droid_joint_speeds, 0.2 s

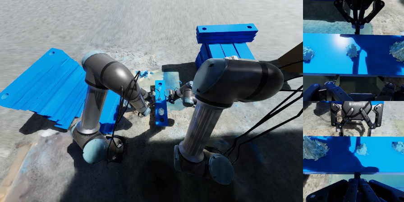R joints 85 -50 123 -157 -61 77, 479 -82 69, -5 49 -87, 99 11 0, 0. L joints 58 -41 127 -195 -113 -132, 463 51 52, 5 -50 -87, -99 -11 1, 88. Camera 73 -3 940, 41 9 -91, 11 -99 -5

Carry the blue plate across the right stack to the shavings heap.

[0.11, 0.04, -0.08, -0.03, 0.01, 0.13, 1.00, 0.13, -0.01, 0.01, 0.06, -0.04, 0.13, 0.00]
